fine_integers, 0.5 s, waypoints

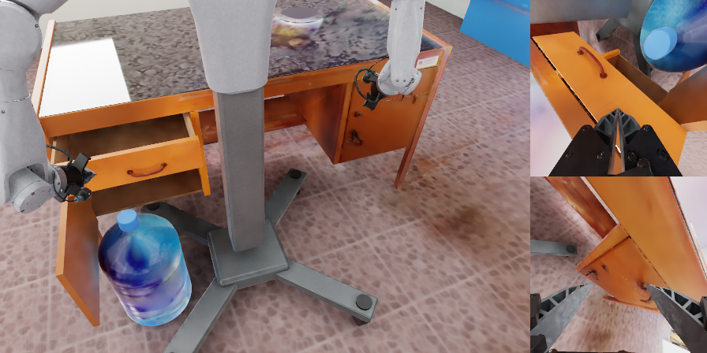R 125 -512 -81, 71 -22 -67, 40 -66 64, 82. L 5 420 -95, 71 -39 -59, -21 68 -70, 0. Camera -839 177 596, 69 -21 -69, -29 -96 0
12480,-51228,-8112,23174,8924,8639,8162,456,41988,-9533,-6440,22459,-8344,0

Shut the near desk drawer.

12480,-51228,-8112,23176,8949,8638,8260,7632,42170,-9582,-6439,22308,-8384,0
